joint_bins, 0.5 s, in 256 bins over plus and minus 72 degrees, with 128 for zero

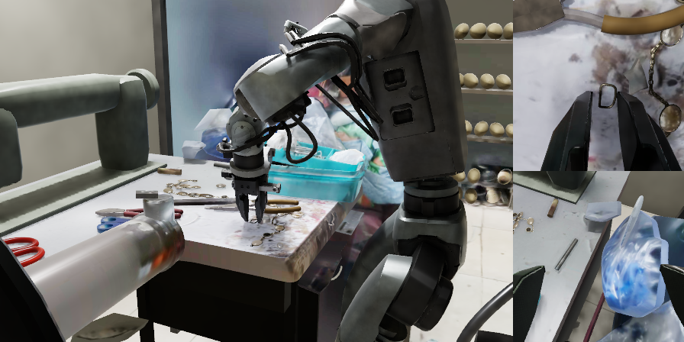R joints -31 -45 -30 -22 -11 76 80, 311 -261 219, 73 35 -59, 43 -90 -1, 82. L joints -44 67 -58 -32 -28 61 -28, 186 134 13, 5 -25 -97, -98 -21 0, 17. Camera -154 808 311, 43 -86 -28, -90 -44 0

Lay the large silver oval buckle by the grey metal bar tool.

128 128 128 128 128 128 128 255 141 160 147 112 113 112 125 54
